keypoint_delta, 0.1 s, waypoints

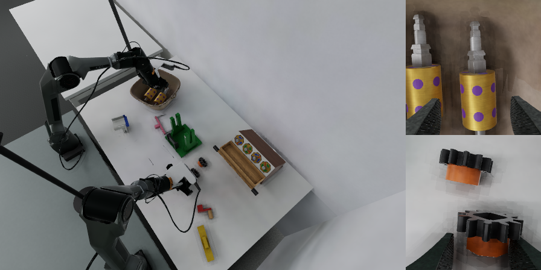R -59 888 324, 58 67 45, 61 0 -79, 46. L -218 804 726, 9 97 21, 90 1 -44, 56. Camera 902, -1 86 50, 100 1 0

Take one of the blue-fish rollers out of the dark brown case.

R486481486503503493496502499 L533476488508493523516495519
